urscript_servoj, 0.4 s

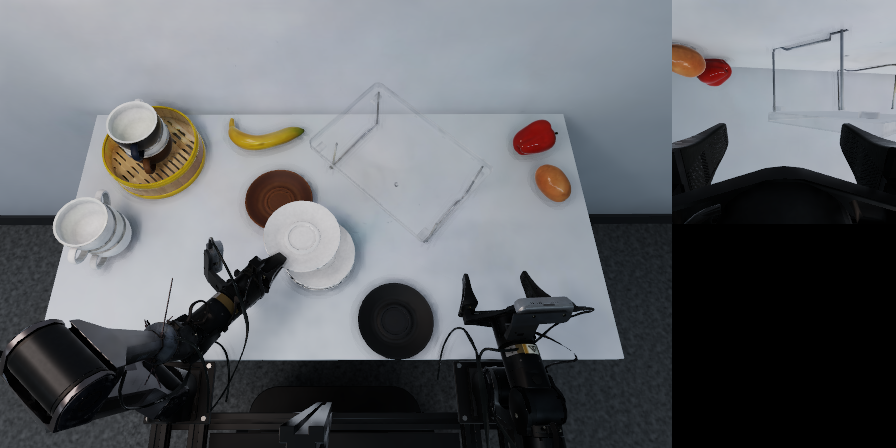R joints 1 1 3 2 19 -5, 180 -292 144, 95 2 -31, -4 100 -4, 100. L joints -39 83 -2 1 -57 -90, 229 113 105, 72 -58 -38, -29 24 -93, 3. Camera -6 -1 881, 37 0 -93, 0 -100 0
servoj([0.0241, 0.0159, 0.0454, 0.0368, 0.3290, -0.0793]) # right
rq_move(0) # right
servoj([-0.6780, 1.4538, -0.0426, 0.0147, -0.9921, -1.5754]) # left
rq_move(247) # left

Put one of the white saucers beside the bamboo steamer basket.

servoj([-0.4462, 1.4350, -0.0603, 0.0155, -0.9493, -1.5876]) # left
rq_move(255) # left
